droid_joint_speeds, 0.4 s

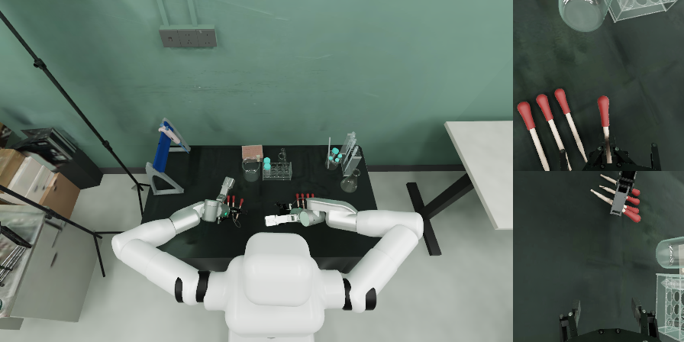R joints 91 48 -119 -118 32 31 8, 383 -33 100, 37 49 -79, 84 17 51, 70. L joints -67 59 97 -108 -107 26 26, 417 157 48, 39 -37 -84, -27 -92 29, 5. Camera -120 35 1283, 53 3 -85, 4 -100 -1

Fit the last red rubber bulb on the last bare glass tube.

[-0.07, 0.21, 0.22, -0.08, 0.58, 0.42, -0.17, 0.00, 0.02, -0.51, -0.05, 0.24, -0.45, -0.18, 1.05, 1.00]
